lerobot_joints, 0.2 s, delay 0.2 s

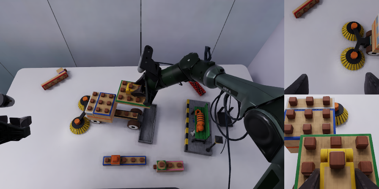R joints 21 110 -75 57 47 -95, 374 -18 178, 15 72 -68, 98 -19 1, 31. L joints -2 37 -41 1 52 -1, 210 295 277, 70 -5 -72, -5 -100 2, 59. Camera 2 -33 704, 55 -1 -83, -2 -100 0
{"right_j1.pos": 20.6, "right_j2.pos": 109.8, "right_j3.pos": -75.5, "right_j4.pos": 57.2, "right_j5.pos": 47.4, "right_j6.pos": -95.1, "right_grip.pos": 31, "left_j1.pos": -1.9, "left_j2.pos": 37.1, "left_j3.pos": -40.7, "left_j4.pos": 0.9, "left_j5.pos": 52.1, "left_j6.pos": -1.5, "left_grip.pos": 59}

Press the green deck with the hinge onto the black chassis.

{"right_j1.pos": 22.8, "right_j2.pos": 106.9, "right_j3.pos": -64.5, "right_j4.pos": 62.7, "right_j5.pos": 42.1, "right_j6.pos": -102.2, "right_grip.pos": 0, "left_j1.pos": -1.9, "left_j2.pos": 37.1, "left_j3.pos": -40.7, "left_j4.pos": 0.9, "left_j5.pos": 52.1, "left_j6.pos": -1.5, "left_grip.pos": 59}
